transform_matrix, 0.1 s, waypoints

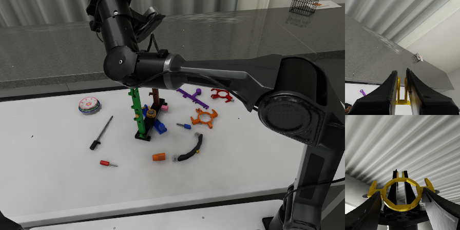R 368 62 461, 85 24 47, 19 69 -70, 54. L 431 79 495, 81 -51 -29, -18 -69 71, 13. Camera -172 -31 582, 72 -4 -70, -9 -99 -4
right matrix: 0.490 0.189 0.851 0.368 -0.682 0.691 0.240 0.062 -0.542 -0.698 0.468 0.461; gripper: 0.054
left matrix: 0.560 -0.178 0.809 0.431 0.520 -0.685 -0.510 0.079 0.645 0.707 -0.291 0.495; gripper: 0.013

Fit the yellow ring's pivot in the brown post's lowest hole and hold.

right matrix: 0.482 0.184 0.857 0.368 -0.685 0.689 0.237 0.062 -0.546 -0.701 0.458 0.461; gripper: 0.013
left matrix: 0.563 -0.171 0.809 0.430 0.527 -0.679 -0.510 0.080 0.637 0.714 -0.292 0.496; gripper: 0.025
